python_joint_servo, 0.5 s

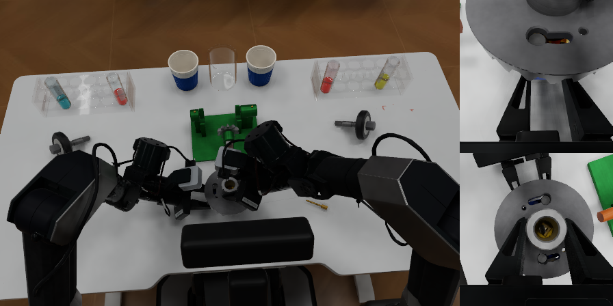R joints 45 110 -66 6 16 -22, 276 4 94, 20 63 -75, 95 -31 -1, 36. L joints -27 121 -44 -25 -52 48, 278 46 25, -4 -86 -50, -100 5 0, 28. Camera -31 16 819, 47 -2 -88, -7 -100 -1
right.servo_j([0.790, 1.924, -1.148, 0.099, 0.279, -0.379])
right.gripper.move(0.036)
left.servo_j([-0.472, 2.119, -0.771, -0.435, -0.908, 0.839])
left.gripper.move(0.028)

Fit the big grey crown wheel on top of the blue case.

right.servo_j([0.793, 1.937, -1.117, 0.056, 0.275, -0.379])
right.gripper.move(0.000)
left.servo_j([-0.470, 2.119, -0.771, -0.436, -0.907, 0.841])
left.gripper.move(0.000)
